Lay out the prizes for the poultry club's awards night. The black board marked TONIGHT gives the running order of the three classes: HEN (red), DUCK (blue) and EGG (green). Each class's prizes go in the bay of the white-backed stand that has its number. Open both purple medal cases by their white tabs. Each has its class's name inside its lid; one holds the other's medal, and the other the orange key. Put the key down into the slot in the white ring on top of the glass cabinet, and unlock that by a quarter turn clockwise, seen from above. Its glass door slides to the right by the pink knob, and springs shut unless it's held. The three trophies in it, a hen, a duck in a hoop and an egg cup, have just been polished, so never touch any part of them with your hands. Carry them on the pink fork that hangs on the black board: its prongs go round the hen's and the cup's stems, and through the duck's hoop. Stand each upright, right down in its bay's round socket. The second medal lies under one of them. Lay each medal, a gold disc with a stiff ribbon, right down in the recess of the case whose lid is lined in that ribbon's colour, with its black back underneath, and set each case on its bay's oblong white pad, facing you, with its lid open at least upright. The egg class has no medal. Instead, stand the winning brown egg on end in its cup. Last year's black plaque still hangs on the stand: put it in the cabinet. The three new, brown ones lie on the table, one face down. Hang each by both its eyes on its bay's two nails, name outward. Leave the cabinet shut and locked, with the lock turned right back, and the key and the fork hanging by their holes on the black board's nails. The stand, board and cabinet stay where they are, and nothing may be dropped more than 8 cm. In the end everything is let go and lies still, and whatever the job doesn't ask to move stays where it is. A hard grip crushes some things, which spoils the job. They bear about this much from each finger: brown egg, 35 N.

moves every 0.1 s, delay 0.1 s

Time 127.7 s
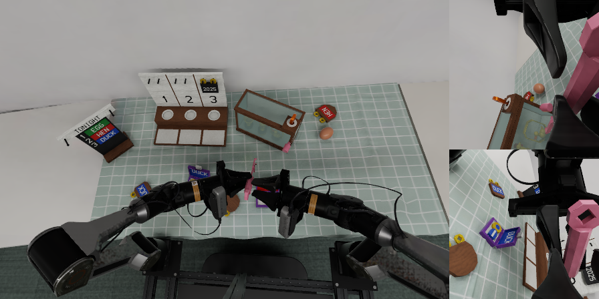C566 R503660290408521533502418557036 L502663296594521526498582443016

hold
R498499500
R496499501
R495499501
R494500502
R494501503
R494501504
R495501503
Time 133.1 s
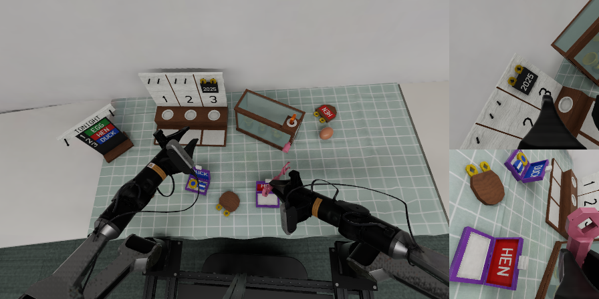C566 R519676295434555552487424564016 L460651328545528585547574451036

R529549488480511463490 L452496502484471488500
R525549480477507461490 L456499496483473487500
R520545471476503459490 L463502488481476486500
R517541465475501459490 L469504482480478485500
R516535458475498459490 L478506475479481485500
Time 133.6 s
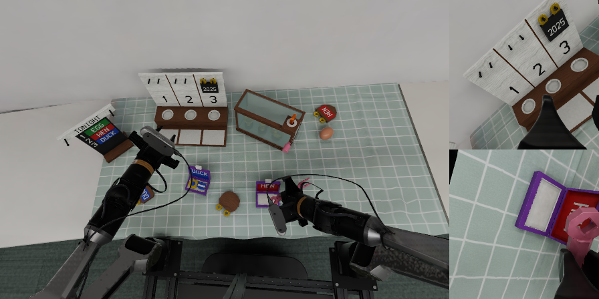C566 R528694290478590537466457583016 L443651329517545587574552458036

R516532453475497459490 L484507470478483484500
R514532462481497470490 L491507464477486483500
R513532473487498480490 L498507460477489482500
R510522485494498490490 L507505456477492483500
R507511492497498495490 L512504452477495483500
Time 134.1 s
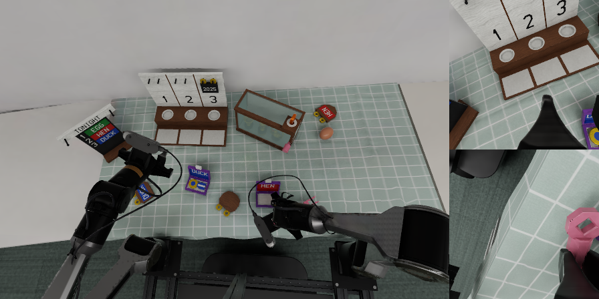C566 R530706277515598512455496589016 L438655316512569571591521464036

R505505494498499497490 L509500466484497489500
R507504494498499497490 L505498481492499494500
R507504494498499497490 L501496493498499498500
R507503495498499497490 L499495498
R507503495498499497490 L499494499
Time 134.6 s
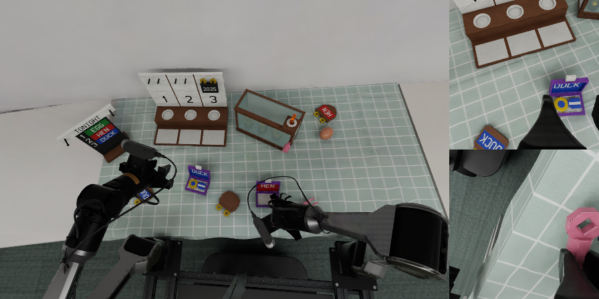C566 R530707277516598512454497589016 L441657307519579559593504465036

R507503495498499497490 L498494499
R507503494498499497490 L498494499
R507503494498498497490 L498495499
R506503495499499497490 L498495499
R506503496499499497490 L498495499
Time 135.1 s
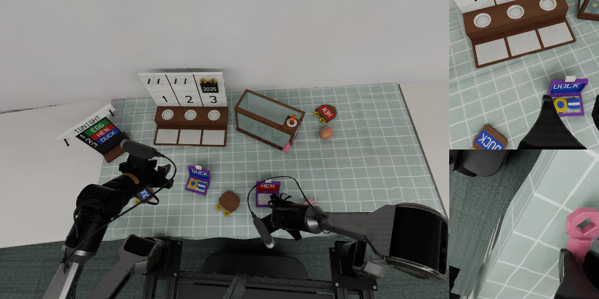C566 R530707277516598512454497589016 L441656307519579559594504465036

R506503496499499497490 L498495499
R505502496 L498495498
R505502496 L498495498
R505502496 L499496499
R505502496 L499496499
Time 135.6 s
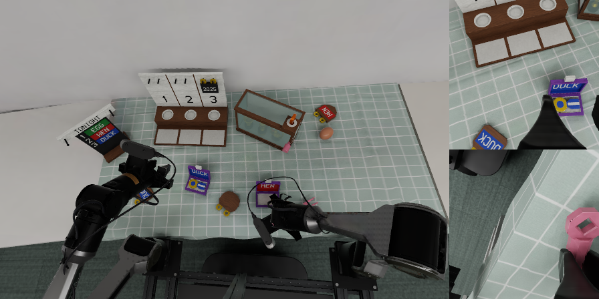C566 R530708277517598511454498589016 L441656307519579559594503466036

R505502496 L499496499
R505502496 L498496500
R505502496 L498496500
R504501497 L498496499
R503500498 L498497499
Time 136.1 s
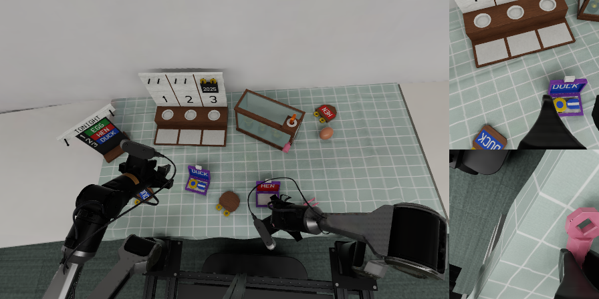C566 R531708276517598511453498588016 L441656307519579559594503466036

R502500499 L498497499
R502500499 L498497499
R502500499 L498497499
R502500499 L498497499
R502500500 L498497500
R502500500 L498497500
R502500500 L498497499
R502500500 L498497499
R502500500 L498497500
R502503500 L498497499
R501506499 L498497499
R500509499 L498497499
R498510500501500502490 L498497499
R495509500 L498497500
R495506501501500503490 L498497500
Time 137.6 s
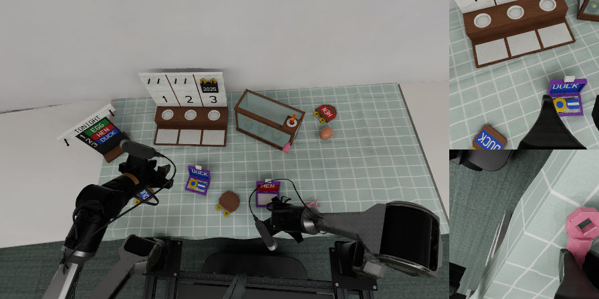C566 R533711275520597510454501589016 L441656307519579559594503466036

R495504502 L498497499
R496502502 L498497499
R497502503 L498497500
R497502503 L498497500
R497503503 L498497499
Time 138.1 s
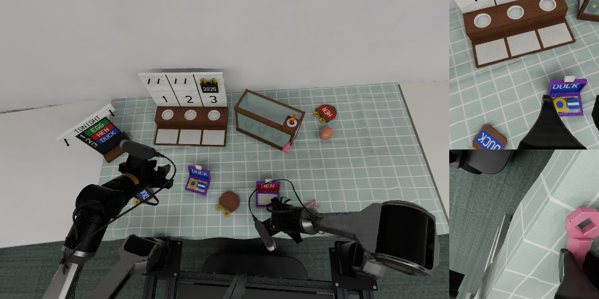C566 R532712275519598510454500589016 L441656307519579559594503466036

R497502502502499501525 L498497499
R497501502502499501525 L498497500
R497501503501499502518 L498497499
R496501503 L498497499
R496501502 L498497500
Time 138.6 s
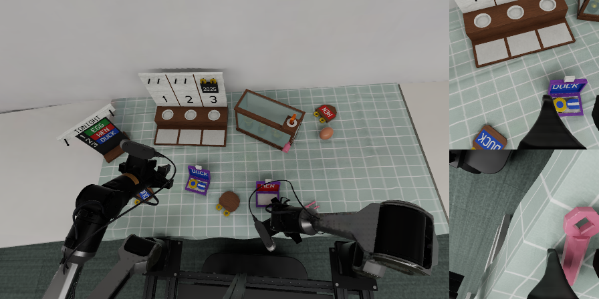C566 R532712275520598510455500589039 L441656307519579559594503466036

R497501502 L498497500
R497501502 L498497499
R497501502 L498497499
R497500502 L498497500
R497500502 L498497500
R498500502 L498497499
R498500502 L498497499
R498500502 L498497499
R498500502 L498497500
R498500502 L498497499
R498500502 L498497499
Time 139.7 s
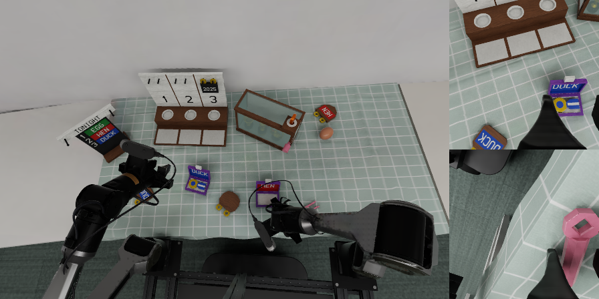C566 R532713275519598510454499589039 L441656307519579559594503466036

L498497500
L498497499
L498497499
L498497499
R498484499 L525502507502508496500
R495467496 L551506515502517492500
R494453502501506503500 L571510516503521489500
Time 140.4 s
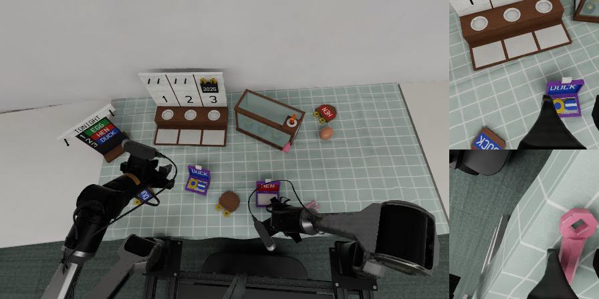C566 R531711275518598511453498588039 L444656307523578559592502461036

R496447506501512506500 L578516513502522488500
R504449519502524512500 L579519504501520488500
R511453531504535518500 L577519499501518488500
R518456538506541521500 L573521492501516489500
R521457539507542522500 L570522487500515490500
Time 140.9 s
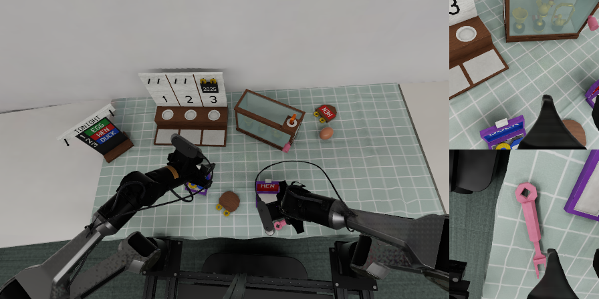C566 R532692284507599514479488597039 L475663309551571548576489436036

R526457536508542523500 L566524481500513491500
R529456534510541523500 L562525478500512492500
R533455530512541523500 L556528473501510493500
R536454527513540522500 L551529471502509495500
R539452522515540522500 L544531468503507496500
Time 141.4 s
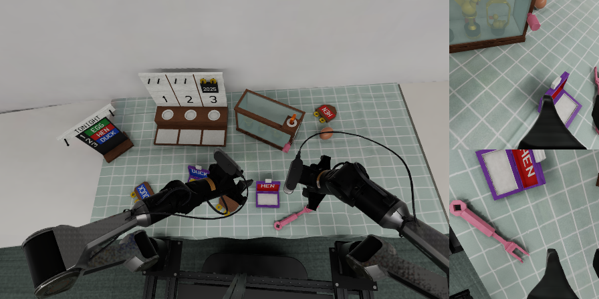C566 R546676298491595529540476588039 L502673299567565536561480423036

R540451519517539522500 L539531467503506497500
R542449513519538521500 L532533465504505499500
R543449509521537520500 L527533465506505500500
R527463505515525514500 L520533465508505501500
R510477503509512509500 L515533465509505502500
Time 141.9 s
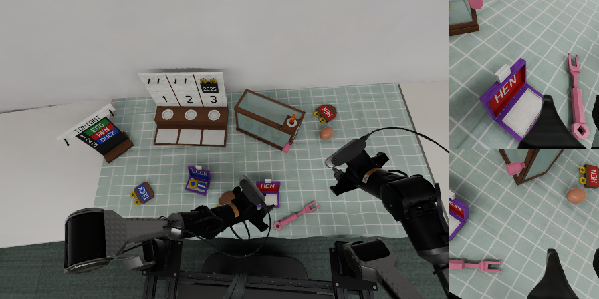C566 R565660303493583556584475548039 L516687284572562532553482417036

R499487503505504505500 L509533466512505502500
R496490503504501504500 L505533466514504503500
R496491503504501503500 L508529480512503502500
R496491503503501503500 L512525493509502501500
R496492502503501503500 L510515500505501500500
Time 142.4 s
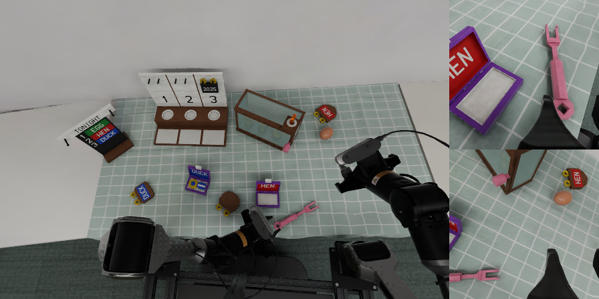C566 R567657304494580560588477541039 L521700270572560536547497412036

R496492502503500502500 L508505501503500499500
R496492502503500502500 L505499500
R497492502503500502500 L503498500
R497492502503500502500 L502499500
R498492502503500502500
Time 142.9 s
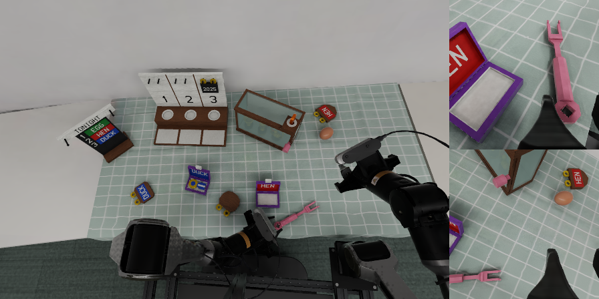C566 R566657304493580560589477540039 L522703271572559538547499412036

R497492502503500502500
R497492502503500502500
R497492502503500502500
R496492502503500502500
R496492502503500502500
R497492502503500502500
R497492502503500502500
R497492502503500502500
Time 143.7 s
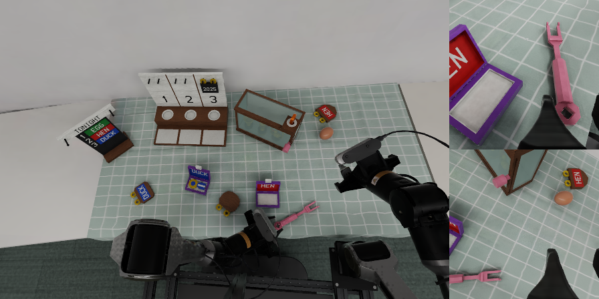C566 R566657304493580560589478540039 L523703271572558538547500412036

R497492502503500502500 L509505504
R497493502503500502500 L517510506500501499500
R497493502503500502500 L520512508
R497493502503500502500 L515508507
R497493502 L512506507
R497493502 L511505507
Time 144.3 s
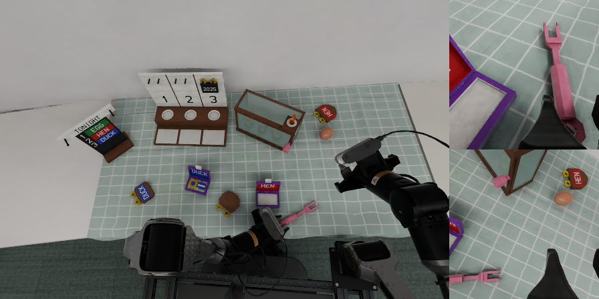C566 R566657304493580560589477540039 L529707272573558537546500411036

R497494502 L510505506
R498495502 L509505505
R498495501 L507505504
R498495501 L506505504500500500500
R498495501 L506505505
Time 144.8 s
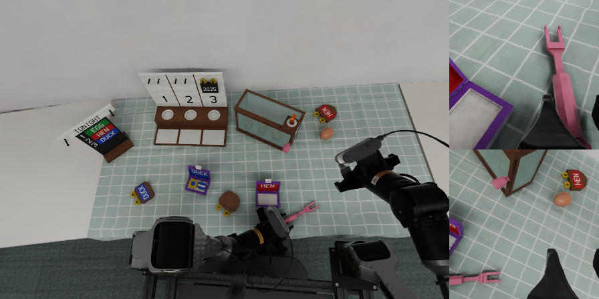C566 R566657304493579560589477540039 L533709274573557538546500411036

R498495501 L506505506
R498495501 L504503504
R498496501 L502501503
R498495501 L500500503
R498495501 L500500502
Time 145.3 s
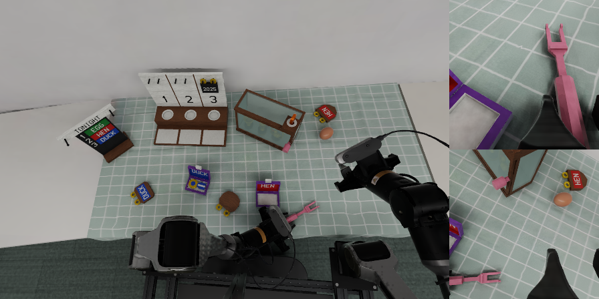C566 R566657304493579560589477540039 L534711274573557538545501411036

R498495501 L500500502
R498496501 L500500502
R498496501 L500500502
R498496501 L500500502
R498496501
R498496501
R498496501
R498496501
R498496501
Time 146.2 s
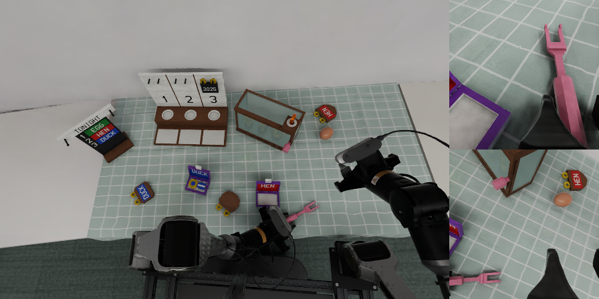C566 R566656304493579560589477540039 L534711274573557537545500411036

R498496501
R498496501 L500499501500500499464
R499496501 L500500500500500500464
R499496501 L500500500500500500479
R499496501 L500500500500500500485
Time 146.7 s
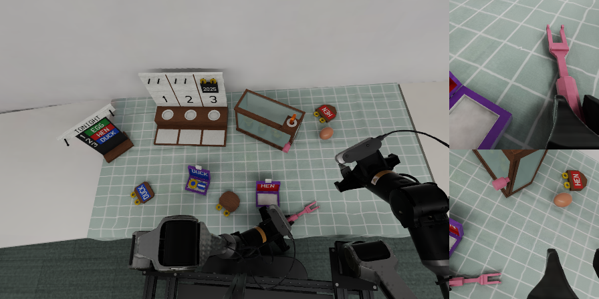C566 R566656304493579561589478540039 L535710275573557537545500411016

R498496501 L499500501500499500485
R498496501 L499500501500499500485
R499496501
R499497501
R499497501
R498497501
R498497500
R499497500
R499497501
R499497501
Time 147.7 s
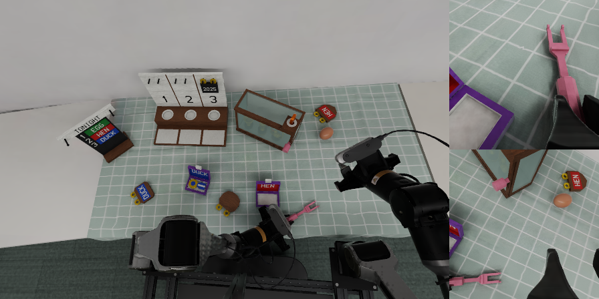C566 R566656304493579561589477540039 L534710275573557538546500411016

R499497500
R499497500
R499497501
R498497501
R499497500
R495502506497489491500 L500490499
R491508512494478480500 L500479499
R487512516493469473500 L492463508499498499490
R488518516491467469500 L485452515498496497490
R487519516491466468500 L470450526496493495490
R486519516491465468500 L458453535495490494490
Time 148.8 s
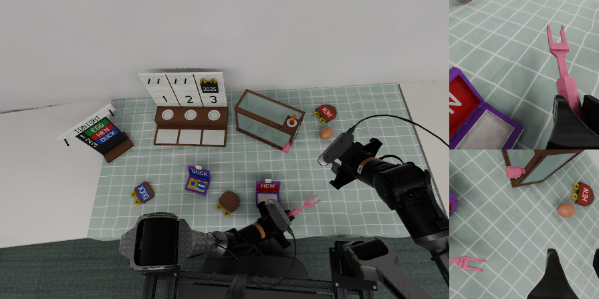C566 R561659310496584554563460567039 L532698278573555540549498413016

R484519515492464468505 L452466539496487495490
R483519515492464468505 L451475539496486496490
R480519515493463468500 L451492542498484499490
R479518515493463468500 L452504545498483501490
R476519514493462468500 L451518548499482505490
